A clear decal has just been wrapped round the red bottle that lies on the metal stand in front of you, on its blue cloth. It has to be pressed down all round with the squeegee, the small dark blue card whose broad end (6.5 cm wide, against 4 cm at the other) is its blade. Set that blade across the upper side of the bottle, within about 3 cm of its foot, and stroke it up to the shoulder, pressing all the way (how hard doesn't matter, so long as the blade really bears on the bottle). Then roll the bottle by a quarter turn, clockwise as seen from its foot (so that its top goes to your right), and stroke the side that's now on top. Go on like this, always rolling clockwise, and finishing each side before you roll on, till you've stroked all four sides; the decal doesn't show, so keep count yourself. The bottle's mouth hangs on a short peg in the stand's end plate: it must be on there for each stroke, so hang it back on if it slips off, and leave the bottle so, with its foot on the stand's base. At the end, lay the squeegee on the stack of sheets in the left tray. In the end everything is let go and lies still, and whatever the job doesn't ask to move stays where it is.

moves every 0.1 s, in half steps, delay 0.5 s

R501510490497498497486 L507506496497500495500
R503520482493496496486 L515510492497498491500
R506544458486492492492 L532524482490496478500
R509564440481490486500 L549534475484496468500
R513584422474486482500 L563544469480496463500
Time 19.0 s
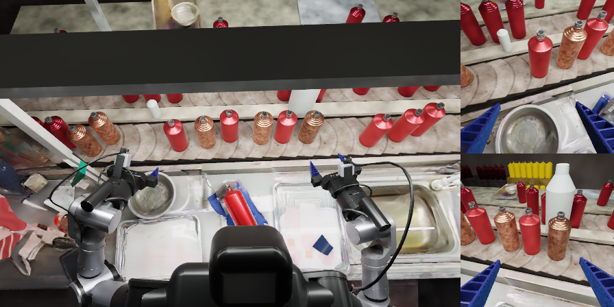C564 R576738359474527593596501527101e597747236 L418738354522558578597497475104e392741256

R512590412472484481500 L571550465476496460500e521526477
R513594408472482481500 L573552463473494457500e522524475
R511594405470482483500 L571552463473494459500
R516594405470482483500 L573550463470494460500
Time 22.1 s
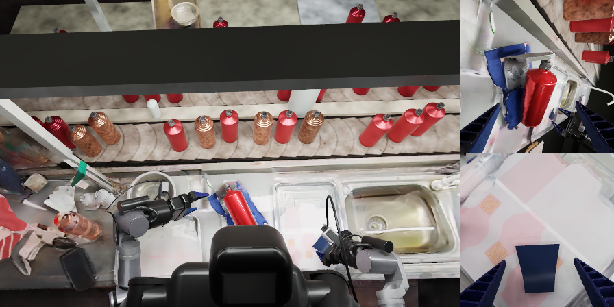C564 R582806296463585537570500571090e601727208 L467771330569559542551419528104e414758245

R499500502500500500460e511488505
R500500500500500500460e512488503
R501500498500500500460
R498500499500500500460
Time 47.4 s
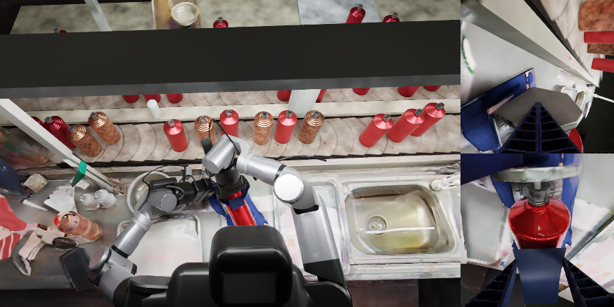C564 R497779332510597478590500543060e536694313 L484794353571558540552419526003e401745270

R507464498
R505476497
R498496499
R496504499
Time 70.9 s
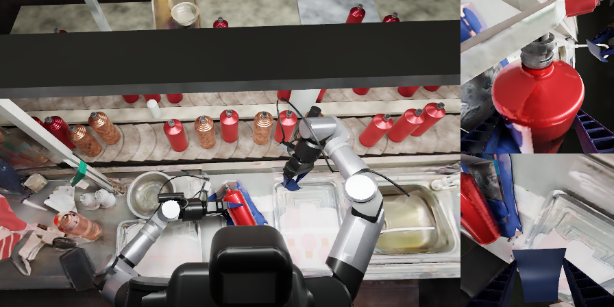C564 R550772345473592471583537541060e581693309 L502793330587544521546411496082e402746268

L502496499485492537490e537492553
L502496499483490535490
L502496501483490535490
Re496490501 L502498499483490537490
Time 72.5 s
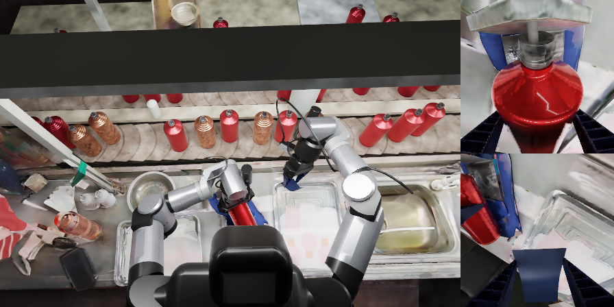C564 R550772345473592471583537541060e581691309 L499794329498600495589504545082e441725307

L500502500
L500502500500500500517e502480507
L500502500500500500517e498482506
L497500503501502502515
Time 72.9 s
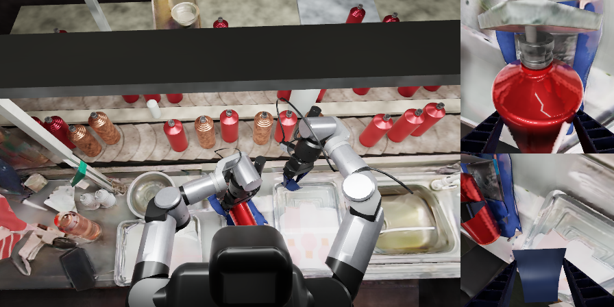C564 R550772345473592471583537541060e581691309 L499794330487598487585518549082e451718309

hold
hold
hold
hold
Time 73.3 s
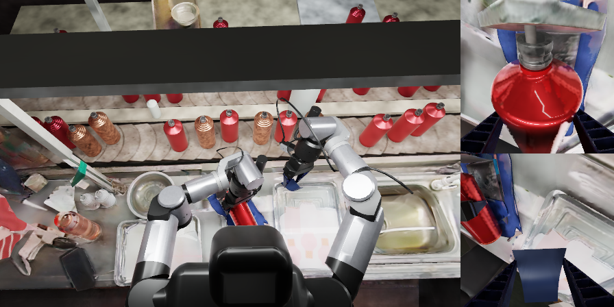C564 R550772345473592471583537541060e581691309 L499795330486598486585519549096e453716310

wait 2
R499500498 L500494500501500496500
R495502494 L500488500502500494500
R480506475498500493490 L502466501507504483500
R467510457498498487490 L504444499512508474500e419468512
R446514430497494480490 L498430506514510467500e398462507
R435518410495494476490 L494426513515512463500
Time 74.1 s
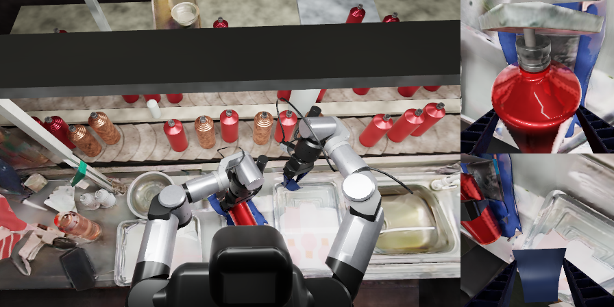C564 R550773345473592471583537541060e581691309 L499794330486598487586518548097e449715310

R424518398495492474490 L478436531516510453460
R422520398496492472490 L464450544518508447460
R422520396496492472490 L438478555523502444460
R424520396496492472490 L429498556528498441460
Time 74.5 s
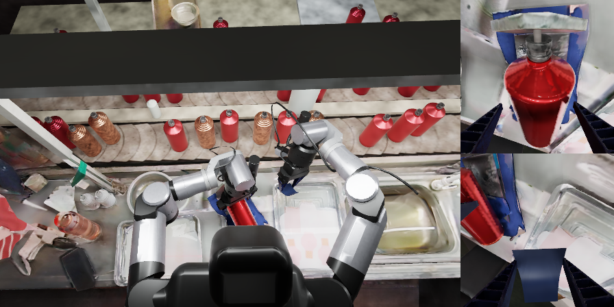C564 R544774338481594470587530540060e580688309 L498784331501600494589501545097e436712310

R436518414497492476490 L418530551531490445460
R446516430497494480490e430526513 L420548545532484447469
R462520458500498487490e454532507 L436562527526482460485
R471522473 L454564522522480469500e480574411
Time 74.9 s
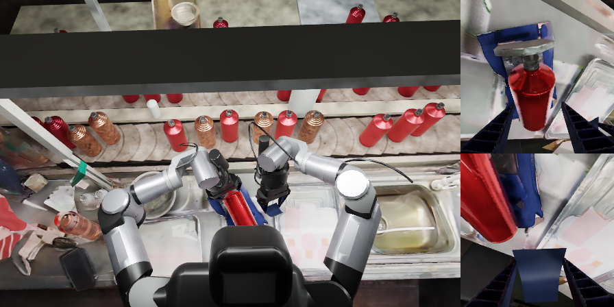C564 R526779314504594466590511542060e569686312 L489774342543590510583457535045e407713298

R483522493 L492552512513488479500e507568448
R487522500 L512546510506490487500
R493516502 L530528511504496495500
R496510499 L532528505
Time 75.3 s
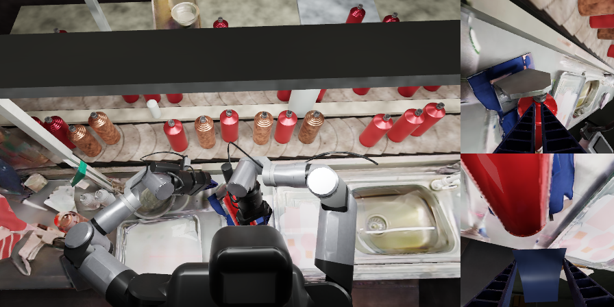C564 R516782302517592465590501544060e558688315 L477782350566568531562427528004e391722281

R498504499 L529518507
L522514504
L513508504
L508504502
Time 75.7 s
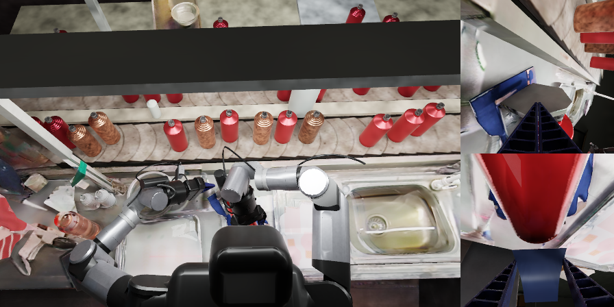C564 R514786301517592465590500544060e554691315 L478791352571559539553419526003e392733273

L504502501
Re500512500
Re500510500
hold
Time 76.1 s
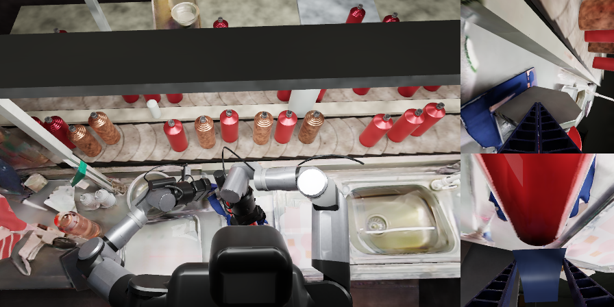C564 R513786301517592465590501544060e554692315 L483794352571559539553419526003e395735275

hold
hold
R499502502499500498490
R499508504
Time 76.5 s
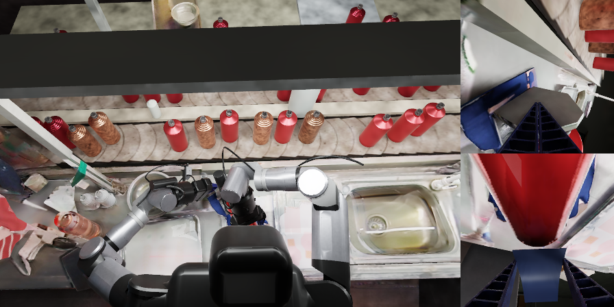C564 R513787301517592465590500544060e554692315 L483794353571559539553419526003e396736275

R498510501
R500510500
R500510500
R501510502
R499506504
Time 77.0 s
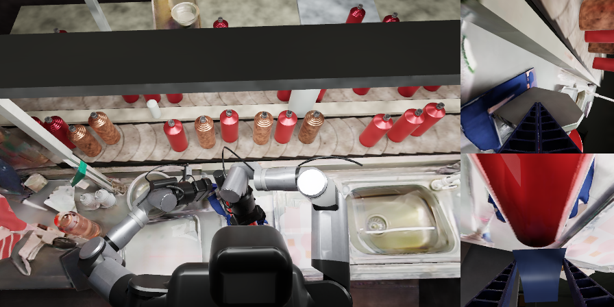C564 R513787302518592465590500544060e553693315 L483794353571559540553419526003e396736275

R498506506502498501490
R497502512
R493500517
R489496522505500504490
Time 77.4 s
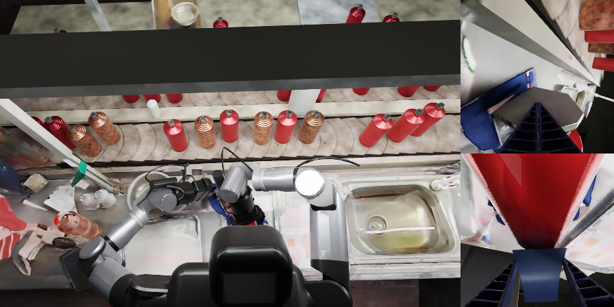C564 R513788302518592464590500544060e552694315 L484794353571559540553419526003e396736275

R488494526505500504490
R488492528505500504490
R486494525
R487494523504500501490
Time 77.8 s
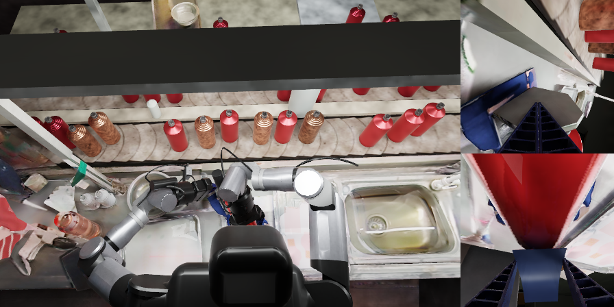C564 R512788303518592464589500545060e551694315 L484794353571559540553419526003e396736275

R487496523506500502490
R488498526
R486498527e492510500
R485500529505500504490
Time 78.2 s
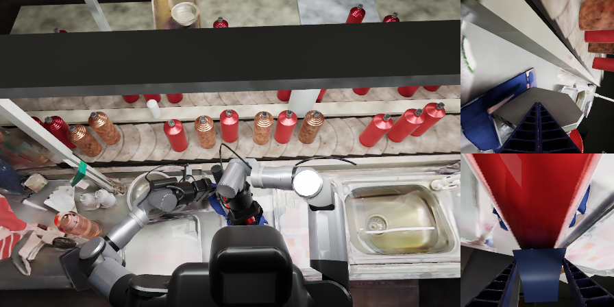C564 R510787308517593466589500545060e550694315 L484794353571559540553419526003e396736275

R486500525505500504490
R488498526505500504490
R488492528508500502490
R488486528508500502490
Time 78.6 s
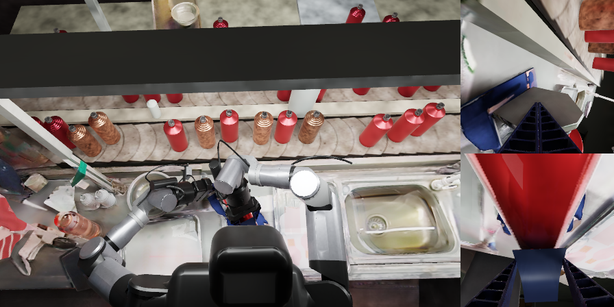C564 R508785312516593468589500545060e548694315 L484794353571559540553419526003e396736275

R486488525
R487494521
R487498521503500503490
R487498523
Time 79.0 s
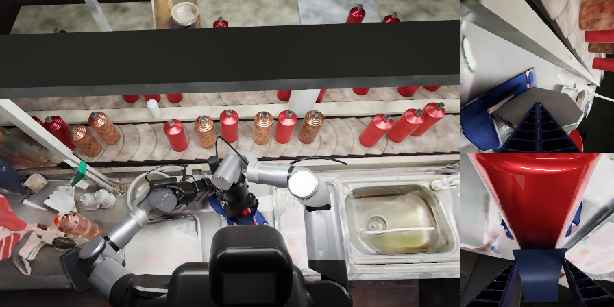C564 R506784316515594471589500545060e546694315 L484794353571559540553419526003e396736275

R486500525
R486500525506500502490
R486496527508500502490e488502499
R483494530506500502490
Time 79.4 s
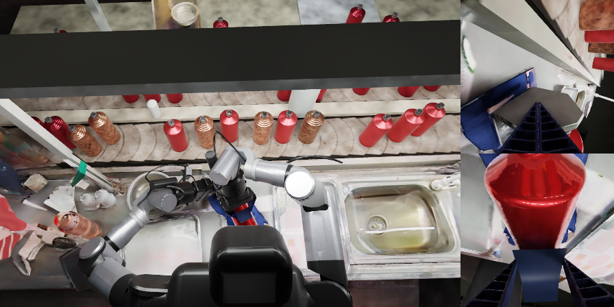C564 R504783320514595472589500545060e544694315 L484794353571559540553419526003e396736275

R488494526503500503490
R489496524
R488496526506500502490
R486496525506500502490
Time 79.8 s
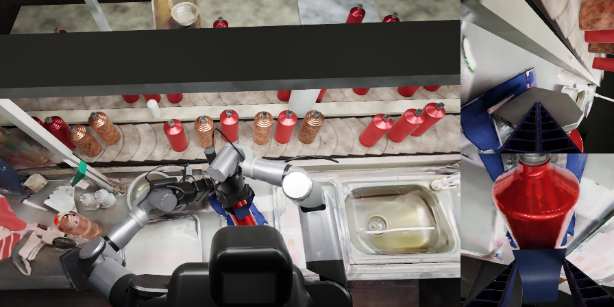C564 R502781324513596474589500545060e542694314 L484794353571559540553419526003e396736275

R486496525
R488496526506502502490
R488494526505502504490
R488494526
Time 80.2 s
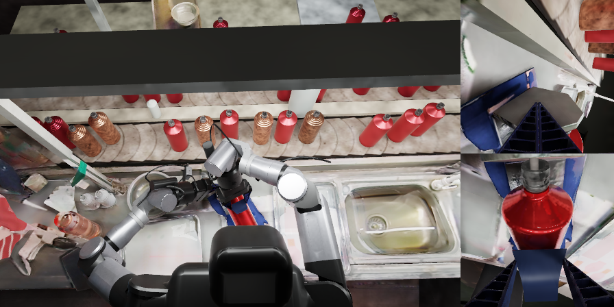C564 R500780328512596476589500545060e538695314 L484794353571559540553419526003e396736275

R487494523504500501490
R491486516
R495474509
R503464503
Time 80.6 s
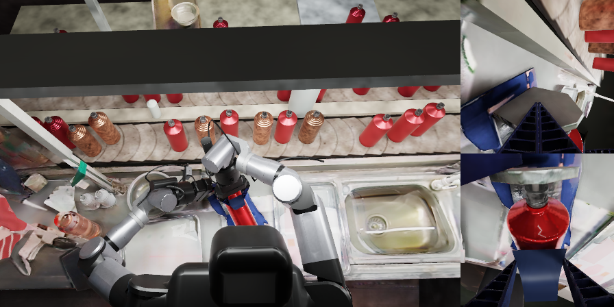C564 R498779333511597478589501545060e535695313 L484794353571559540553419526003e396736275

R509464498
R506478495
R499496498
R498504499
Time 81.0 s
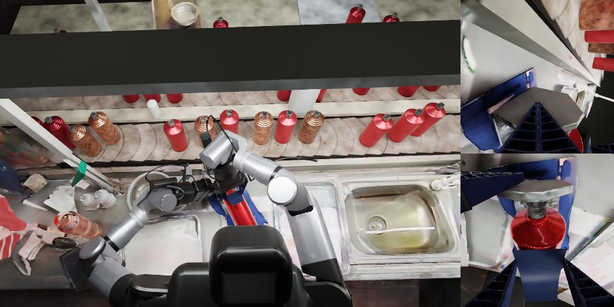C564 R497775335510597479590500545060e533693312 L484794353571559540553419526003e396736275

R500506500e502490501
R500500500
R500500500500500500490
hold
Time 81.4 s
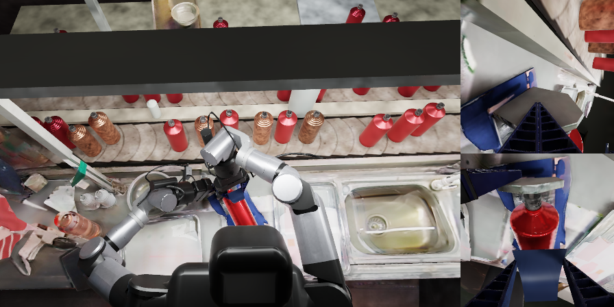C564 R497772335510597479590500545060e535691313 L484794353571559540553419526003e396736275

hold
hold
hold
hold
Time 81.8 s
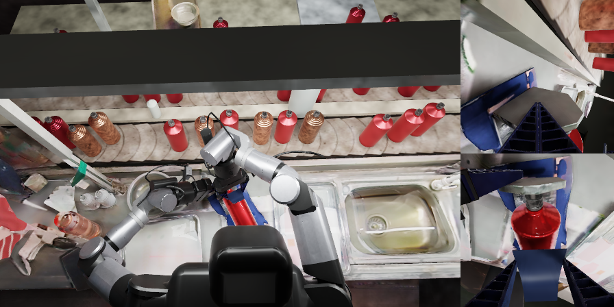C564 R497772335510597479590501544060e534690313 L484794353571559540553419526003e396736275

hold
L490492499
L478484496
R492498493501494504490 L452468492502500501540
R481494486502490507490 L430454490501500502540
R457490470506476516490 L411454490500502506540
R437488460509464526490 L405456489499504510540
R422496448511454533490 L391462487497506518540
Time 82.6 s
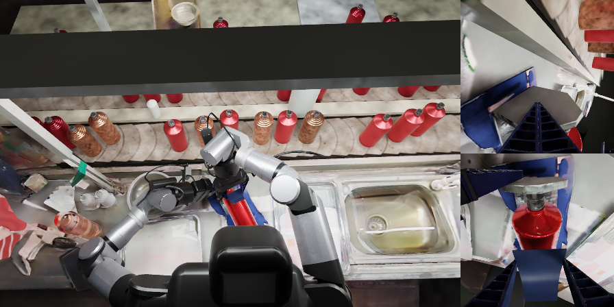C564 R497773335510597479590501544060e535690313 L482793352571559539553419527003e393734274

R413506443512450537490 L384462484495510524535
R409518440513448539490 L378460483496512528519
R413526443515450540490 L374458483498512529507e476438482
R413534443515452540490 L374456483499510531500e480440482
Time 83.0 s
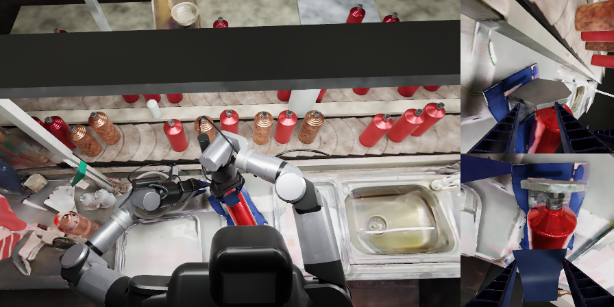C564 R489772330501599483581509558060e538688313 L466785348570562536556422526063e386725269

R413540443517454541490e512554503 L374456482499510533500
R413548441517456541490e508566502 L382456482499512531500
R412548438517458542490 L388458484499510531500
R415550442519464541490 L401464488500508527500
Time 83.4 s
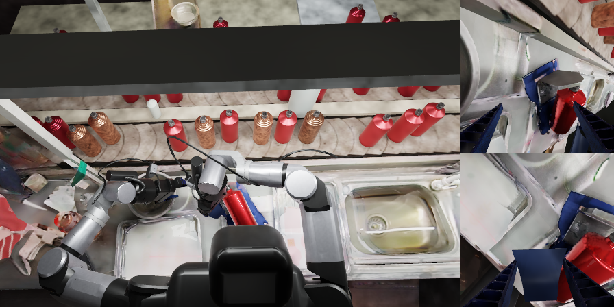C564 R471775319478597490550520584060e543689314 L442778342560575527572435523097e379711265

R416554440521466542490 L415468490501508525500
R427552443516472536490 L431474492500506521500
R441550453514478529490e492584477 L443476496501504517500
R462546474509488519490e496572478 L461482499503502511500
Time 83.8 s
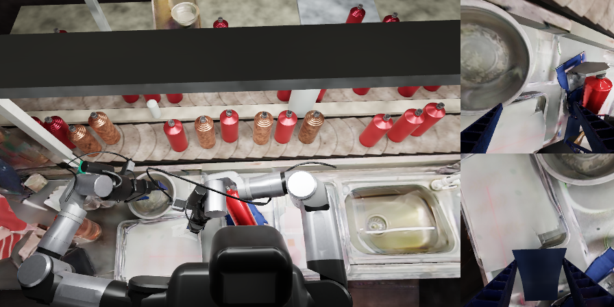C564 R452784309452587492515517598060e544699314 L418770337543588520587453517097e376699262

R478542483503496511490 L475488501502502507500
R490536497 L487494502e500504500
R498532499 L492494506
R501522504 L496496505
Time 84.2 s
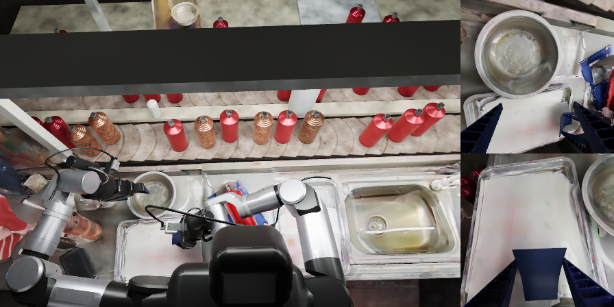C564 R436794299432572492490502599060e542712312 L404765334531593518593467512097e376692261

R501514502 L496496505
R500506500501500498531 L496496505
R499504502501500498531 L496496505
R499502502502500501525 L496496505
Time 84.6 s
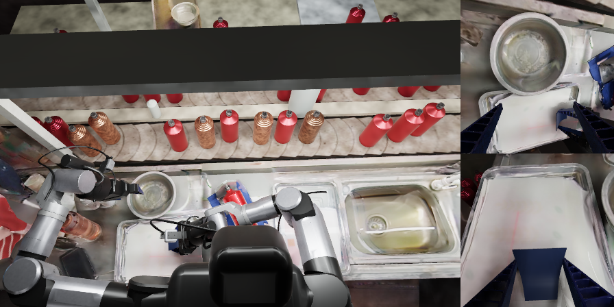C564 R433801297428569491488501599060e542721309 L401764334529594518594469511097e376690260

R499502504502500501506 L496496505
L499496504
hold
hold
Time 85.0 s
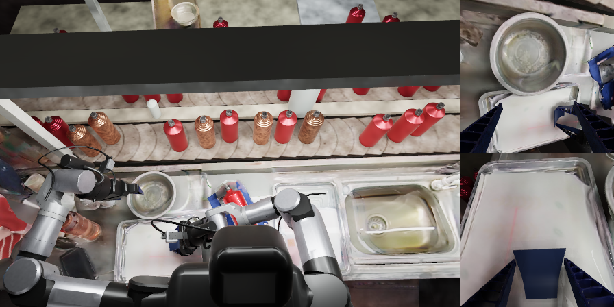C564 R433803297428569491488501599086e541722308 L401764334529594518594469511097e376691260

hold
hold
R502492501
R506484502
